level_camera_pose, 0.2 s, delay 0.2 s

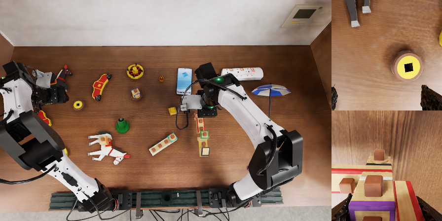R 157 739 321, -4 99 12, -4 -12 99, 47. L -448 761 374, 6 96 29, 99 -10 12, 80. Camera 860, 1 92 39, 100 -1 0
R539685330496599512496488599047 L388690343506596529599490512080

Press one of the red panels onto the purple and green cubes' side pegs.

R539684330496599513496487599001 L376694336500599516597496525080
